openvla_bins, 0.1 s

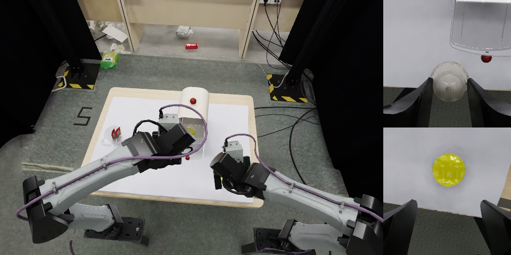R 142 189 796, -4 -2 100, 99 -12 3, 78. L -77 93 739, 3 -10 99, 100 3 -3, 41. Camera 880, 1 -54 -84

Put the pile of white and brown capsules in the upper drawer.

130 130 129 128 128 128 228 128 127 128 128 128 128 88
